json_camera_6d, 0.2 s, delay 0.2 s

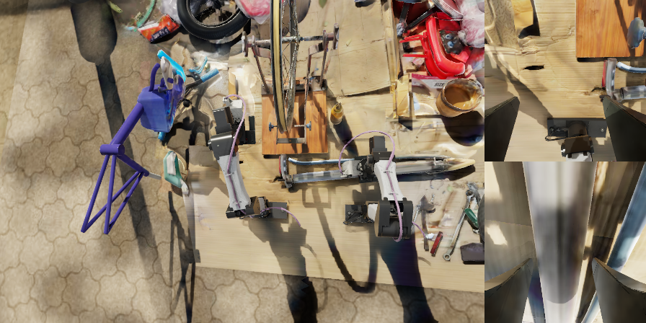R 561 40 1307, 10 21 97, -8 -97 22, 62. L -5 -97 1169, 22 -31 93, 97 -1 -23, 87. Camera 1415, -23 -15 -96
{"right": {"position": [0.561, 0.040, 1.307], "rotation": [-0.992, 0.101, 0.076, -0.082, -0.973, 0.216], "gripper": 0.062}, "left": {"position": [-0.005, -0.097, 1.169], "rotation": [-0.078, -0.952, -0.296, 0.972, -0.007, -0.233], "gripper": 0.087}}

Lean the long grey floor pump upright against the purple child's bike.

{"right": {"position": [0.561, 0.042, 1.310], "rotation": [-0.994, 0.073, 0.080, -0.054, -0.973, 0.223], "gripper": 0.061}, "left": {"position": [-0.005, -0.097, 1.169], "rotation": [-0.078, -0.952, -0.296, 0.972, -0.007, -0.233], "gripper": 0.087}}
